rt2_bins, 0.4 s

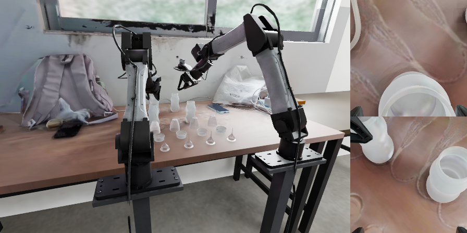R 507 -31 155, 46 52 -72, 70 -71 -6, 57. L 566 119 93, 40 -29 -87, -56 -83 1, 57. Camera -369 230 324, 91 -23 -34, -24 -97 0

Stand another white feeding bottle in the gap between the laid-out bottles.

0 151 129 128 117 136 125 108 128 128 128 128 128 128 108
